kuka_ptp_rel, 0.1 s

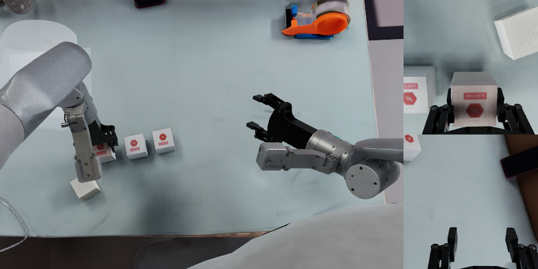R joints 49 64 -106 -113 13 9 -25, 382 -120 166, 70 55 -45, 67 -31 68, 53. L joints -78 23 126 -55 18 -54 -43, 406 221 61, -26 0 -97, -1 100 0, 40. Camera 137 48 985, 27 -6 -96, -21 -98 0

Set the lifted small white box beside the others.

R: GRIP(53.8)
L: GRIP(0.0)
